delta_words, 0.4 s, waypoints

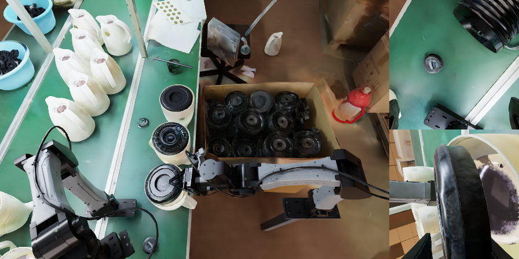R -75 725 205, -87 48 9, 48 88 -6, 42. L -231 693 -19, 13 97 -18, -83 1 -56, 95. Camera 950, -2 87 49, 100 2 0

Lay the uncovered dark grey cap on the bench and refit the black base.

R left 6 down 11 away 1 ccw 1 tipright 1 open 1 L up 6 near 2 ccw 1 open 1
